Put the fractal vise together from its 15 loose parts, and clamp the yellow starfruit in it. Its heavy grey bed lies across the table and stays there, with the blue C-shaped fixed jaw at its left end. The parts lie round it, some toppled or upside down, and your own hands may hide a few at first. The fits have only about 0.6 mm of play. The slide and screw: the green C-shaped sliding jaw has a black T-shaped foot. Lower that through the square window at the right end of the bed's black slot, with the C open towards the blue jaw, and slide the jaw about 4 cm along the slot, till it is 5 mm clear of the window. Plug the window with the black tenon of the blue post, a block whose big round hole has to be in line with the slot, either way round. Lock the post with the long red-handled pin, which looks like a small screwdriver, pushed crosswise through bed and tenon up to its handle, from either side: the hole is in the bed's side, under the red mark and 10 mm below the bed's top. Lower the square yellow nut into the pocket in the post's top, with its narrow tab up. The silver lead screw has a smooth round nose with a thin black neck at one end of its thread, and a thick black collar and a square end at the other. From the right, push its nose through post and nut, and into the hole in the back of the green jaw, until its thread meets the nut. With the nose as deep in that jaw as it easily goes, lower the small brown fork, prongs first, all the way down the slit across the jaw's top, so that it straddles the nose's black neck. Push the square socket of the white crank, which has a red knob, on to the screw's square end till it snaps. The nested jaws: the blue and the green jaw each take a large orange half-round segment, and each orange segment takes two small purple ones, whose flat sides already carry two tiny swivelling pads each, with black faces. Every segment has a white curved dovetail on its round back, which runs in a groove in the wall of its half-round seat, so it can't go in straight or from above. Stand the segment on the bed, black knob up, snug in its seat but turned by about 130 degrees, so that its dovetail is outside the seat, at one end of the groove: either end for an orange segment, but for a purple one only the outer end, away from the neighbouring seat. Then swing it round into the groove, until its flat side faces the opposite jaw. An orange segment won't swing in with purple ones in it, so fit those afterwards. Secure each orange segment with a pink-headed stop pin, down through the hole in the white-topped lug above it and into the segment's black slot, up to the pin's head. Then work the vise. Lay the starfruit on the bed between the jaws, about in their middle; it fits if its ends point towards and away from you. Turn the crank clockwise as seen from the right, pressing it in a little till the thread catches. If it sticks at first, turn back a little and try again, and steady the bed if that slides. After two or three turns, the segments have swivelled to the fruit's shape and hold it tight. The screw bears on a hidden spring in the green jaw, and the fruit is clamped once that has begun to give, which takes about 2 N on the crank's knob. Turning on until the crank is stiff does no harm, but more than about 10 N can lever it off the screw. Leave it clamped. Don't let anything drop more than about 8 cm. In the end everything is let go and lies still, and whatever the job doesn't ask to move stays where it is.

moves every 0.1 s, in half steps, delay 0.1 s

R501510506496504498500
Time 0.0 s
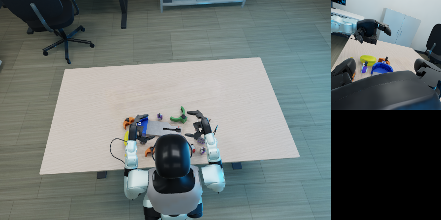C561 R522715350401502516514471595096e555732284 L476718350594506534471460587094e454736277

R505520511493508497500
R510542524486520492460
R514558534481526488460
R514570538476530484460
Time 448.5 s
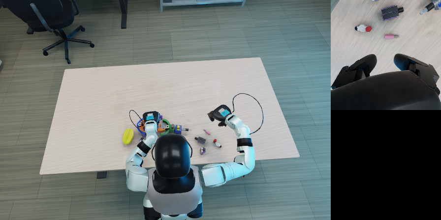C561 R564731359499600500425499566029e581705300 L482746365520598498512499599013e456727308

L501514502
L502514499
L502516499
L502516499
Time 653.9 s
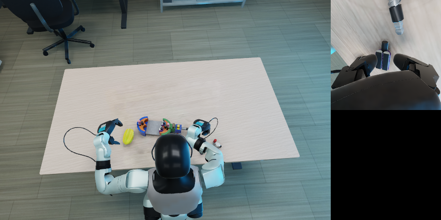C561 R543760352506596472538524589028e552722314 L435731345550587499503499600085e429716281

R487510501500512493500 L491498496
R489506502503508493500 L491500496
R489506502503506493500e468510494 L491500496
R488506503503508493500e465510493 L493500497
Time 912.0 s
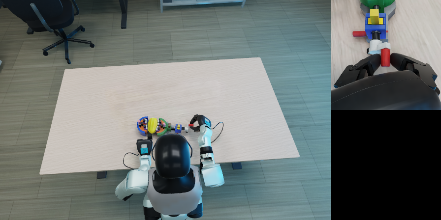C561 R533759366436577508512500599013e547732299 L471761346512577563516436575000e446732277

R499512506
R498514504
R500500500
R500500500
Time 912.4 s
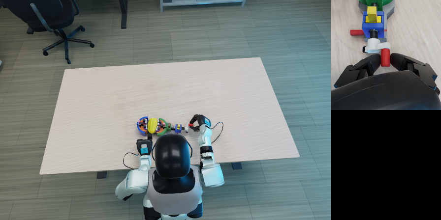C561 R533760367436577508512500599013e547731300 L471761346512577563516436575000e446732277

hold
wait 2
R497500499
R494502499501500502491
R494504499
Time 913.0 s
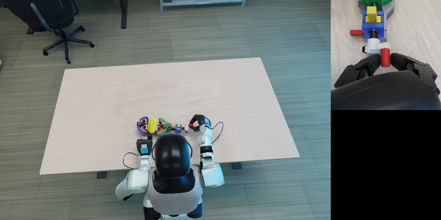C561 R533760367436576508512500599013e547731300 L471761346512577563516436575000e446732277

R496506498
R498506497
R498506497
R496506498
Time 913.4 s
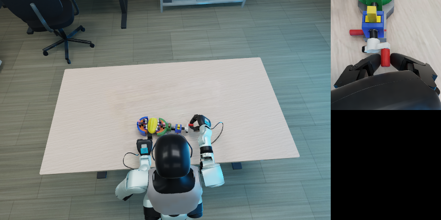C561 R533760367436577509512499599013e547731300 L471761346512577563516436575000e446732277

R496506498
R498506497
R498506497
R498506497
R496506498
R498506497
R498506497
R498506497
R498506497
R498504497
R498502497
R499500498500498500491
R499498498
R499498498500498500523
R500498500500500500523
R500498500500500500518
R500498500502500499511
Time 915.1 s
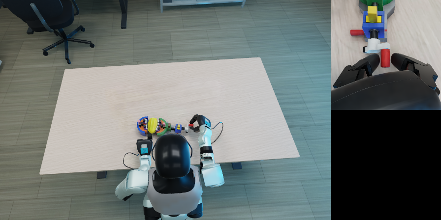C561 R533761367436576508512499599020e547731300 L471761346512577563516436575000e446732277

R498498501502498499508
R498498501500498500506
R500498500500500500505
R501500502500500500505
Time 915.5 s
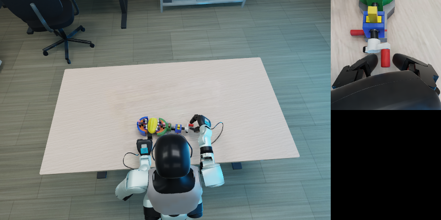C561 R533760367436576508512499599025e547731300 L471761346512577563516436575000e446732277

R501498502500500500505
R500502500
R500504500
R499508498
R498510497
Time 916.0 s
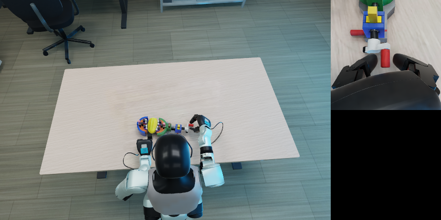C561 R533761367436577508512499599026e547731300 L471761346512577563516436575000e446732277

R495510496
R497510495
R497508495
R498506497
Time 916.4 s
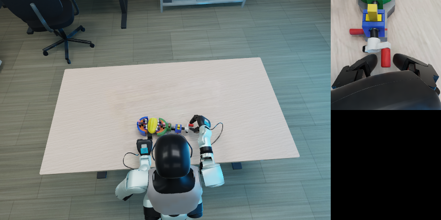C561 R533762366436577509512499599026e547731300 L471761346512577563516436575000e446732277

R499504498
R499504498
hold
hold
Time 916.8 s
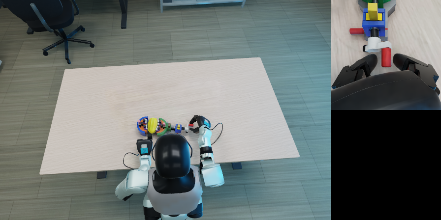C561 R533762366436577508512499599026e546732300 L471761346512577563516436575000e446732277

hold
R494502499
R493500500
R491500501
R491498501
R487496501
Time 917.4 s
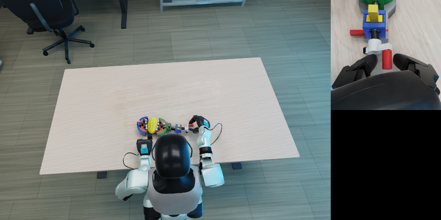C561 R532762366436576508512500599026e546732299 L471761346512577563516436575000e446732277

R488494503
R483494503
R480492503
R478492502
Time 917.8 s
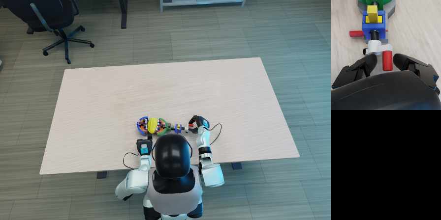C561 R532762366437577509514500599026e545732299 L471761346512577563516436575000e446732277

R475492501
R500500500500500500500
hold
hold
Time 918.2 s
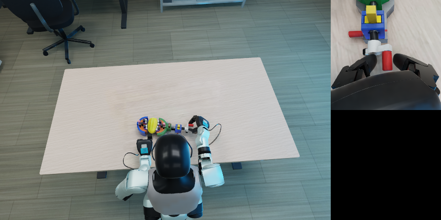C561 R532762366438578510515500599027e545732299 L471761346512577563516436575000e446732277

R496500500
R496500500
R490498499
R486496500
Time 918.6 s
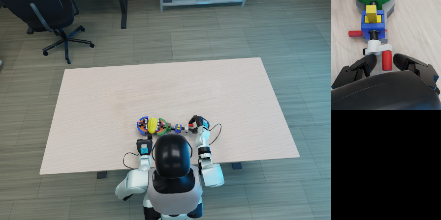C561 R532763366437577510515500599027e545732299 L471761346512577563516436575000e446732277

R486496500
R481494500
R478494499
R477492500
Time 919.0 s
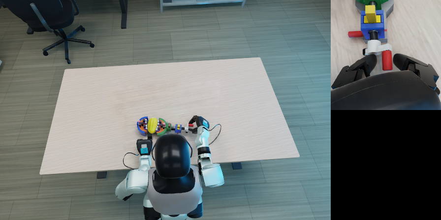C561 R532763366438578510517501599027e544732299 L471761346512577563516436575000e446732277

R477492500
R477494500
R477494500501494502500
R477494500501494502500
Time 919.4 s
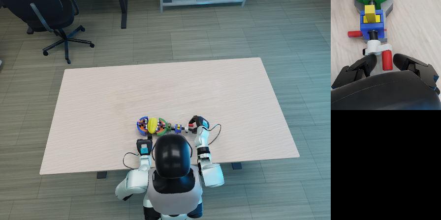C561 R532763366439578511518501598027e544732299 L471761346512577563516436575000e446732277

R477494500502494503500
R477492500502494503500
R477494500502494503500
R477494500502494503500
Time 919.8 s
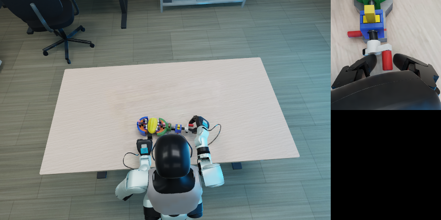C561 R532763366439579511519501598027e544732299 L471761346512577563516436575000e446732277

R477492500502492503500
R477494500502492503500
R486494500502492503500 L498490497
R494494499502494503500 L495480496
R512494497 L488456491
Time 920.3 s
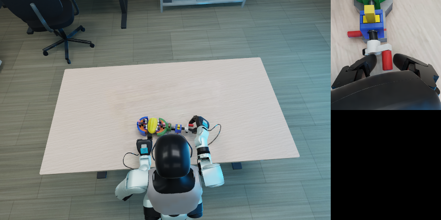C561 R532762366439579511518500598027e544732299 L471760346512577563516436575000e446732276

R530496495501498502500 L483440487
R549498496 L479426485
R566498497500504496500 L480420487
R563490496502498492500 L485436491
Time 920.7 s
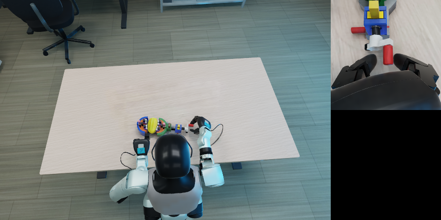C561 R535762365438578509515501599027e547732298 L468751343512578562516437576000e441728274

R554484492503490489500 L488450496
R542474493507480484500 L492474498
R535466495509476480500 L494486499
R530462495510472478500 L498494501
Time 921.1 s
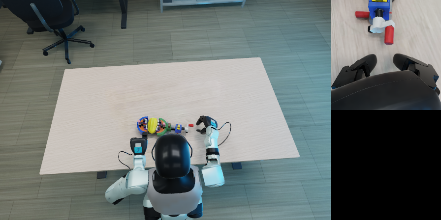C561 R544760364443582505506498600027e553731298 L466744342513577562516436576000e438725273

R529460494510468478500 L497496502
R531460493510468478500 L497496502
R532460492510468478500 L498496501
R531460493509470480500
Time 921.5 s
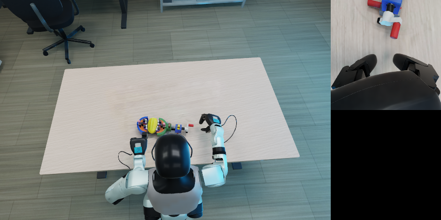C561 R548754363454589499486494599027e560728298 L466744342512577562516436576000e438725273

R531460493509470480500
R529460494509470480500
R532458494511470479500
R530456495511472479500
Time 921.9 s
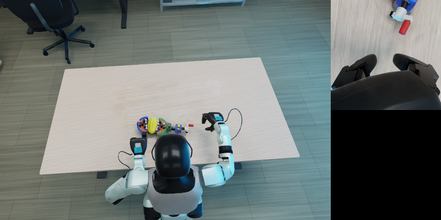C561 R553748361466594494465493594027e567724298 L466743342512577563516436575000e437725273

R533456496512472481500
R534456498512472481500
R536454497512472481500
R536454497512474481500
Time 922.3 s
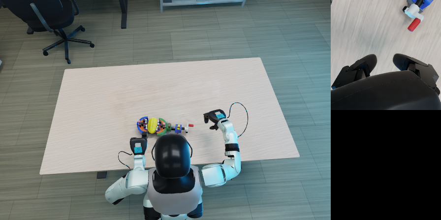C561 R557742360480598494447495584027e572719299 L466743342512577563516436575000e437725273

R532456499511476484500
R526462500510482489500
R523468500509486492500
R522472501507490493500
